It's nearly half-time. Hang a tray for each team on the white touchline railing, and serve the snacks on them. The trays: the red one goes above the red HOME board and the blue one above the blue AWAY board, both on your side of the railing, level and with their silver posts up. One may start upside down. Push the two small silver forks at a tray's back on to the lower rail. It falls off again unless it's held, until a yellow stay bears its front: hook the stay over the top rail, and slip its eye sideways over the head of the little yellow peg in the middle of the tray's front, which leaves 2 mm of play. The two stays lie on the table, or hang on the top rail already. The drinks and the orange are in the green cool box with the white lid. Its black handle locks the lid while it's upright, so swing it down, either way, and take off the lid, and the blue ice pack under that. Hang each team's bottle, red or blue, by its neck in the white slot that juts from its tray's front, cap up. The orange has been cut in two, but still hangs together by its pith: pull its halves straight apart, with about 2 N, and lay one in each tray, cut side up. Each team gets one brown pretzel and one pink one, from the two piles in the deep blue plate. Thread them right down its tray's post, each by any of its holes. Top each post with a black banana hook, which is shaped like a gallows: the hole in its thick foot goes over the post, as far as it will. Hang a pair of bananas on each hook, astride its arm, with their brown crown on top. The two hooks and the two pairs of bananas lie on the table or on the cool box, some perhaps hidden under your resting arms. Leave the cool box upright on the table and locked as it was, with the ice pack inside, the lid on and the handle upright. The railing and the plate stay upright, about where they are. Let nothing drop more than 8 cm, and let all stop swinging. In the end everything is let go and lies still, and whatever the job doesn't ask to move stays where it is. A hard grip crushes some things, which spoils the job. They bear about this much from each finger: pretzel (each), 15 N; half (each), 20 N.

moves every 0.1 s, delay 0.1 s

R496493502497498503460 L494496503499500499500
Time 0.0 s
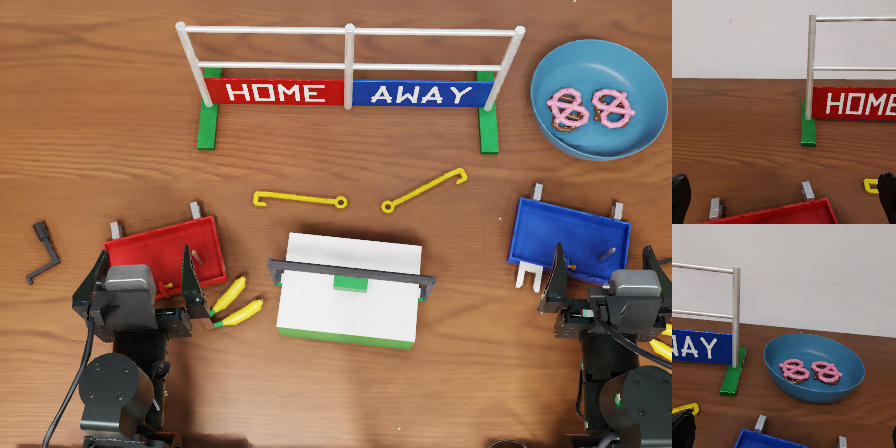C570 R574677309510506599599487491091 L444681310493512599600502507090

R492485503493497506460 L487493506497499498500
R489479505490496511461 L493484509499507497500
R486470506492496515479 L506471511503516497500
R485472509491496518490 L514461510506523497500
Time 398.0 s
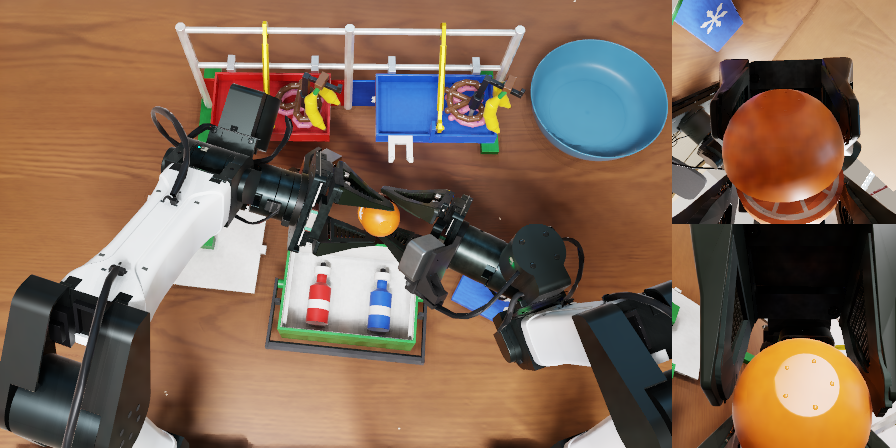C570 R511683323412500548532426559045 L514677316594528480534427559045

R502501506 L501495489499501498500
R502501506 L501495489
R502501505 L501496489
R502502504 L500497489
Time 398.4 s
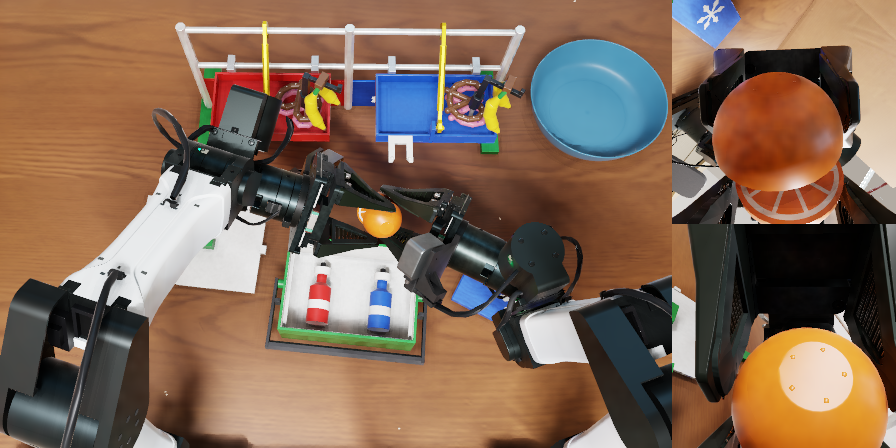C570 R511683324412500548532426559045 L514676315594527479534427559045

R502501503 L500497492
R501501502 L500498496
L500499498
hold
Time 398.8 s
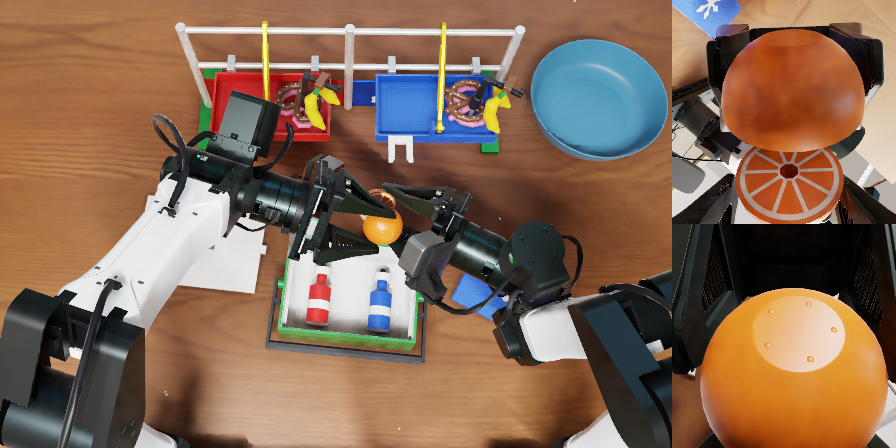C570 R512684324413500549533426558045 L514675313594526478534427559045

hold
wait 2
R498489505499501501500 L495499506505499500500
R496478511498502503500 L490498512509498500500
R497472515493504504500 L486499515516498501500
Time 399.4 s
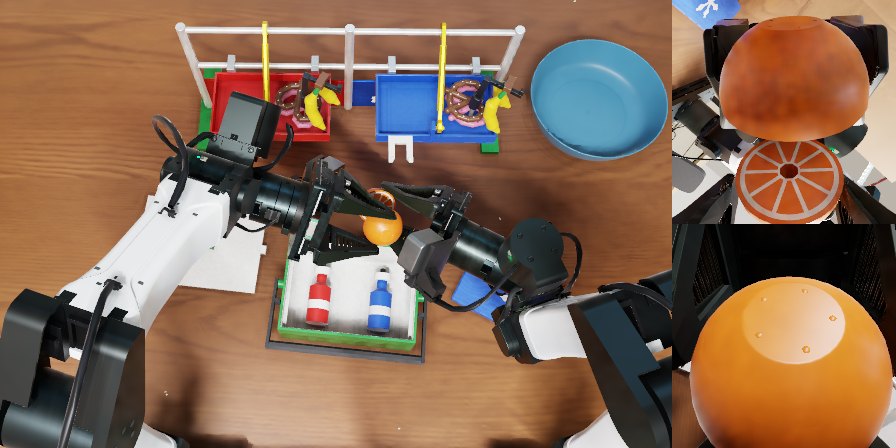C570 R511684326413502549532427561045 L514675313594526478534426558045

R499469517489506506500 L484499519522498502500
R501472516485508506500 L483500521527499503500
R502473515483509506500 L483499523529500504500
R503474514482509507500 L482498524531501505500
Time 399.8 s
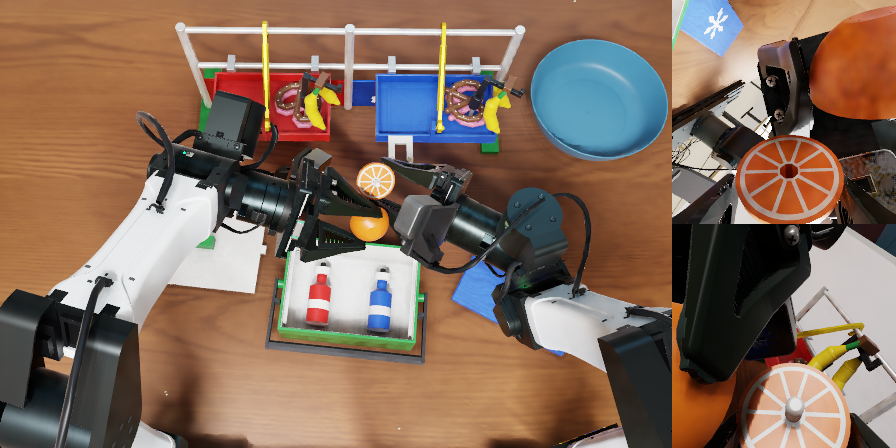C570 R511679331416508553537438569045 L510676315594529482534419548045

R503473513483509507500 L482498525531501505500
R502477512482510507500 L482500525531502505500
R502478512482510506500 L482501525530503506500
R500478512482511506500 L482501526530503506500
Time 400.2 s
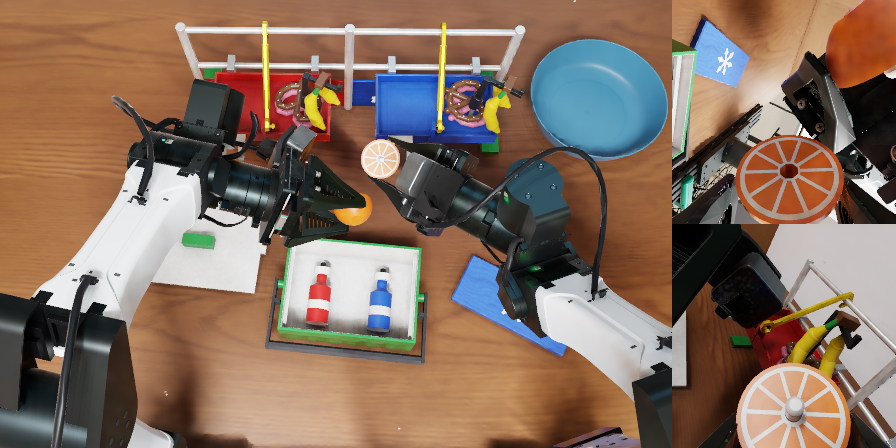C570 R513676336421518558546456577045 L505676320593535489536411526045

R499478512483511506500 L481502527529503507500
R498480512484511507500 L480505526527504507500
R499482513484512506500 L480506526527504507500
R498484513484512506500 L480507527527505508500
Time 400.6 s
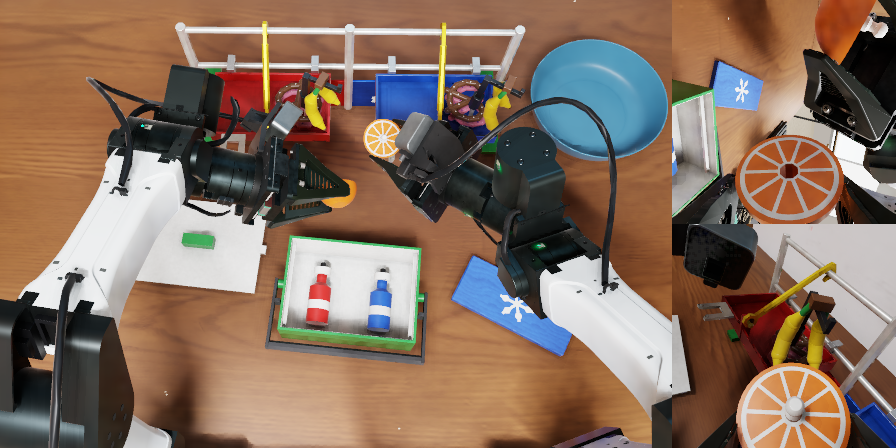C570 R513673340427529562556474579045 L501674324592539495540408501045

R497486514484512506500 L479506526526505508500
R497489514483513505500 L478505526527506508500
R496495514482513504500 L478506526526506509500
R496499514482514504500 L477506525526507509500
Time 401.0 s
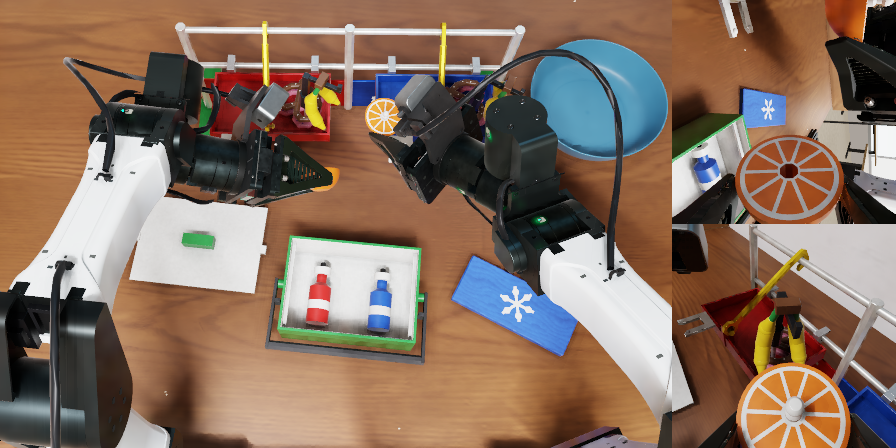C570 R513670345435541564567493574045 L495674330589545501543413475045

R497499515483515504500 L477506525526507509500
R497500514483515504500 L476506525526508510500
R497500514484516503500 L476506524525508510500
R497500513484516503500 L475506524525508510500
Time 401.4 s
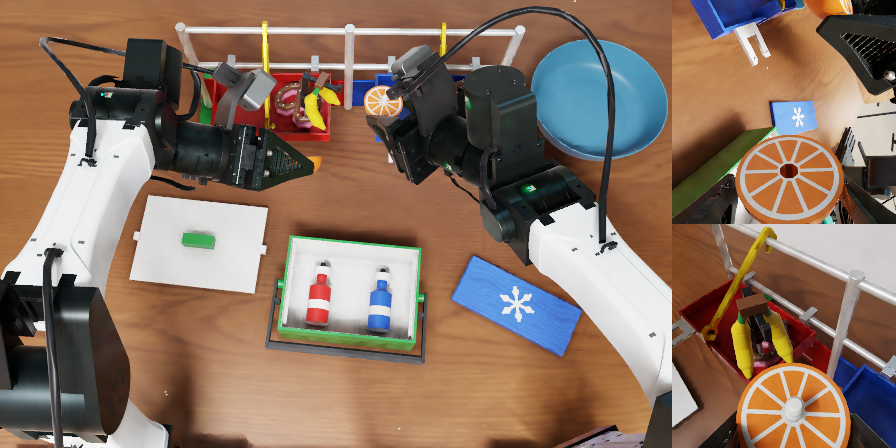C570 R513671350442551564576506564045 L490674334587549505545423456045

R497501513484517502500 L474506523525508510500
R497502513485517502500 L474506522524509511500
R497502512486518502500 L474506522524510511500
R498504511486518501500 L473507523523510511500
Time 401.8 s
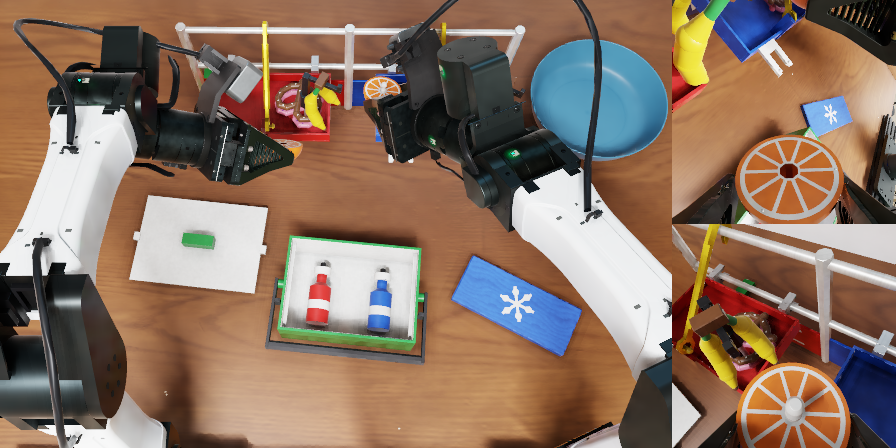C570 R513673354452563562586516549045 L484674339585553510546438436045

R498504511487519501500 L472507523523510511500
R498505511488519500500 L472507523523511512500
R498506510488520499500 L472507523523511512500
R499506509489520499500 L471507524522512512500
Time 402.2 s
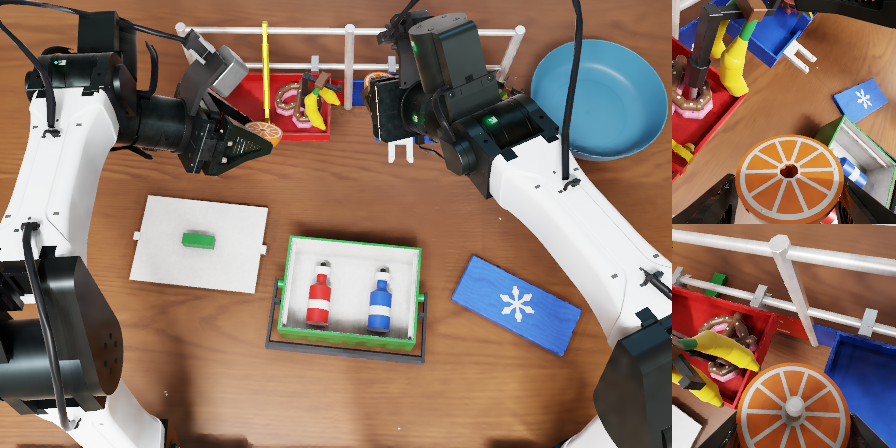C570 R513675358464573558593522530045 L478673344581557513543457421045

R499505509490521498500 L470508525521512512500
R500505507491521498500 L470510531522513512500
R500505507492522497500 L471512534522514512500
R503505504492522496500 L474517538519515511500
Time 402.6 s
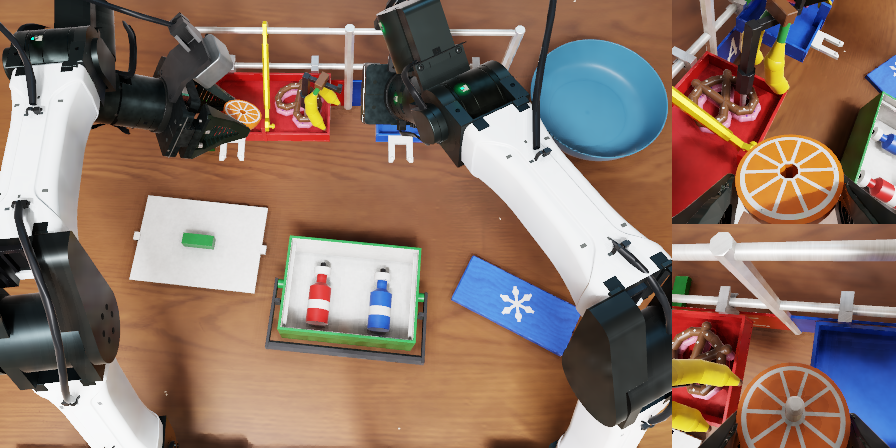C570 R513678360478582553597521509045 L471674351578560516536478409045

R504505503494521496500 L478519537516515510500
R504503502496518496500 L482520533513513508500
R504503500497518495500 L487520526510511506500
R504503498497517495500 L490519521507509505500
